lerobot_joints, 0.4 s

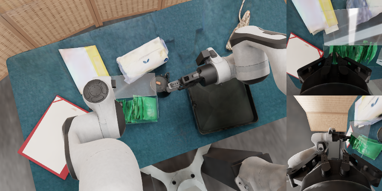R joints 17 15 -18 -141 91 85 -111, 429 -3 235, -1 100 0, 0 0 -100, 45. L joints -27 6 26 -147 1 153 -32, 454 251 98, 1 5 -100, -26 -97 -6, 10. Camera 284 155 1022, 19 -6 -98, -32 -95 0
{"right_j1.pos": 16.8, "right_j2.pos": 15.3, "right_j3.pos": -18.3, "right_j4.pos": -140.9, "right_j5.pos": 91.0, "right_j6.pos": 85.2, "right_j7.pos": -110.6, "right_grip.pos": 53, "left_j1.pos": -27.1, "left_j2.pos": 5.9, "left_j3.pos": 26.2, "left_j4.pos": -147.0, "left_j5.pos": 1.2, "left_j6.pos": 153.1, "left_j7.pos": -32.4, "left_grip.pos": 12}

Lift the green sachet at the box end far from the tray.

{"right_j1.pos": 16.7, "right_j2.pos": 15.5, "right_j3.pos": -18.3, "right_j4.pos": -140.8, "right_j5.pos": 91.0, "right_j6.pos": 85.1, "right_j7.pos": -110.6, "right_grip.pos": 53, "left_j1.pos": -29.0, "left_j2.pos": 5.9, "left_j3.pos": 27.0, "left_j4.pos": -147.9, "left_j5.pos": 7.6, "left_j6.pos": 154.1, "left_j7.pos": -39.9, "left_grip.pos": 31}
